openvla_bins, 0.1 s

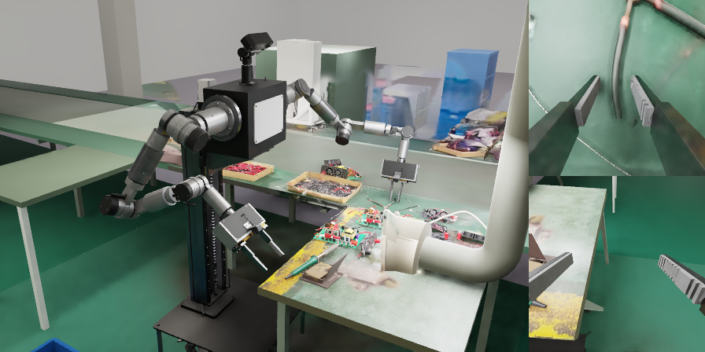R 21 241 1335, 69 71 -16, -49 29 -82, 92. L 601 107 2148, -16 99 4, -88 -17 45, 32. Base. Camera 851, 0 -94 -34

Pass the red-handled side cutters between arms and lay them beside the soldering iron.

128 128 128 128 128 128 255 128 128 128 128 128 128 0 128 128 128
